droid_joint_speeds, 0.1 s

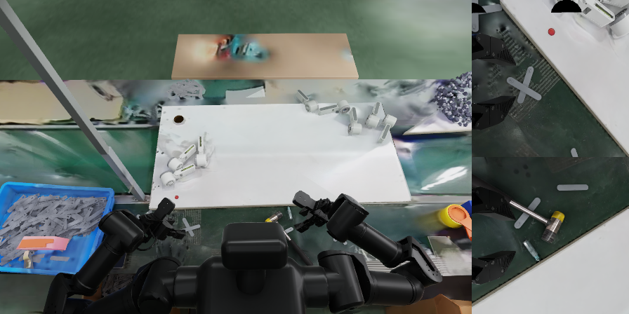R joints 4 -62 3 -154 -29 89 41, 296 -236 45, 15 27 -95, 88 -47 0, 56. L joints 34 61 36 -150 63 84 -10, 275 277 42, 28 -25 -93, -67 -74 0, 56. Camera -98 33 1222, 52 0 -86, -2 -100 -1

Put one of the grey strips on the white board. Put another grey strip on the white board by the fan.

[-1.40, -0.35, 1.68, 0.08, 0.18, -0.16, 0.26, 0.61, -0.86, 0.71, -0.98, 0.34, 0.68, -0.03, 0.47, 0.61]
